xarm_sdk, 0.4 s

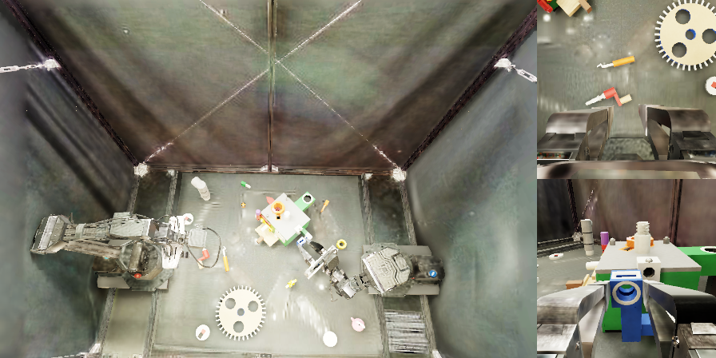R 74 -133 105, 73 68 0, 68 -73 -3, 28. L 2 254 275, 0 -29 -96, -100 0 0, 24. Camera -223 0 1250, 44 0 -90, 2 -100 1
right.set_servo_cartesian([74.2, -133.2, 104.6, -99.0, -88.4, -37.9])
right.set_gripper_position(416)
left.set_servo_cartesian([2.0, 254.0, 274.5, 179.9, -16.9, -89.8])
left.set_gripper_position(359)

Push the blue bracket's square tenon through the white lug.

right.set_servo_cartesian([92.0, -151.8, 102.8, -97.2, -88.9, -40.0])
right.set_gripper_position(0)
left.set_servo_cartesian([2.0, 253.9, 274.6, 179.9, -17.0, -89.8])
left.set_gripper_position(353)
